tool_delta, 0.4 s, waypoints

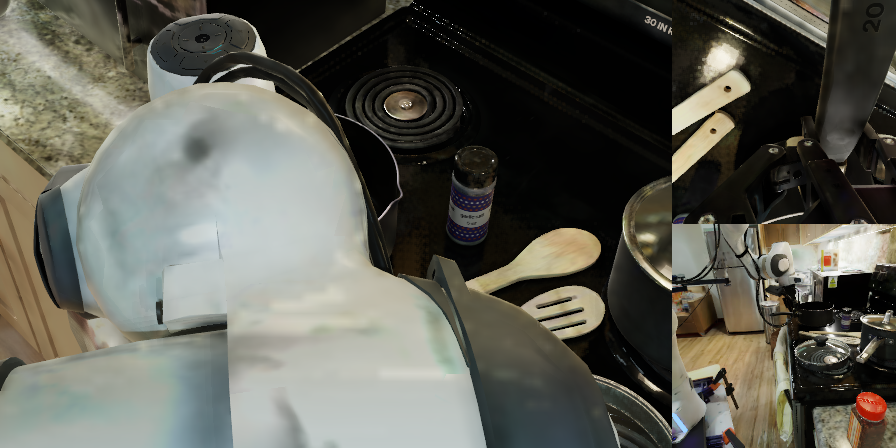R -76 745 588, 3 99 16, -97 -1 25, 30. Camera 832, 0 74 68, 100 0 0

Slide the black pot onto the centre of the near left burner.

R476524505500499498470
